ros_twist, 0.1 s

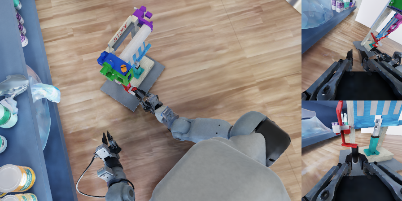R 463 -216 99, 97 0 -24, 0 -100 0, 19. L 396 27 197, 78 -42 -46, -27 -90 35, 17. Camera 116 44 1433, 19 -20 -96, -72 -69 0

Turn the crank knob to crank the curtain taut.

right_twist: {linear: {x: 0.033, y: -0.007, z: 0.001}, angular: {x: 0.00, y: 0.00, z: 0.00}}
right_gripper: {position: 0.000}
left_twist: {linear: {x: 0.000, y: 0.000, z: 0.000}, angular: {x: 0.00, y: 0.00, z: 0.00}}
left_gripper: {position: 0.016}
